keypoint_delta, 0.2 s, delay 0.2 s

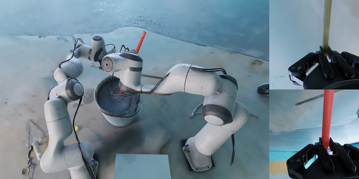R 0 837 707, 34 66 67, -87 -5 50, 22. L -253 1213 907, 0 100 -2, -18 -2 -98, 16. Camera 1283, 0 86 50, 100 0 0

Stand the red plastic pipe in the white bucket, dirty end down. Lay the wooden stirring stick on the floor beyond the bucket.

R481563472494480521531483500 L516545505508500519499499487
